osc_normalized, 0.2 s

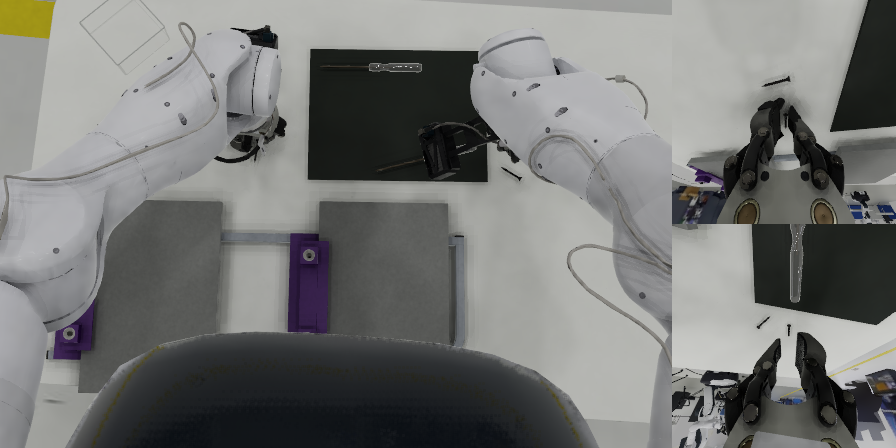R 511 -210 52, 6 -17 -98, 95 32 1, 19. L 491 144 14, 4 -1 -100, -4 -100 0, 5. Camera 183 0 1062, 18 2 -98, 10 -100 0

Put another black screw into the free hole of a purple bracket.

[0.000, 0.000, 0.000, 0.000, 0.000, 0.000, 0.68, -0.090, 0.056, 0.096, 0.001, -0.088, 0.004, 1.00]
